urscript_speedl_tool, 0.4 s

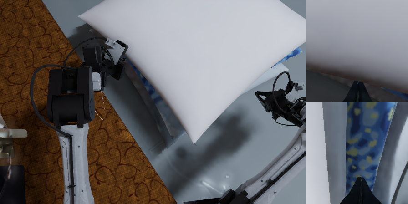R 363 959 351, -50 55 67, 42 83 -37, 0. L -131 970 498, 44 63 65, 84 -2 -55, 0. Camera 1264, -2 95 32, 100 2 0

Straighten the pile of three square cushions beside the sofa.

speedl(in_tool([-0.004, -0.004, 0.002, 0.00, -0.01, -0.02]), a=5) # right
rq_move(255) # right
speedl(in_tool([-0.001, 0.002, 0.002, 0.00, -0.01, 0.00]), a=5) # left
rq_move(255) # left
